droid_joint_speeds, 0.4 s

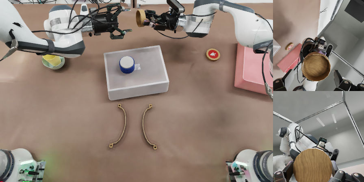R joints -13 79 55 -68 60 106 -114, 623 -32 258, -23 90 37, 91 33 -24, 73. L joints -14 31 -20 -105 -118 135 20, 608 18 264, 31 -93 -18, 61 5 79, 79. Camera 19 -15 867, 37 1 -93, 0 -100 0

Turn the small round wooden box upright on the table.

[0.01, 0.02, 0.00, 0.02, 0.01, -0.01, 0.00, 0.14, -0.10, 0.10, 0.00, 0.19, 0.09, 0.14, -0.08, 0.00]
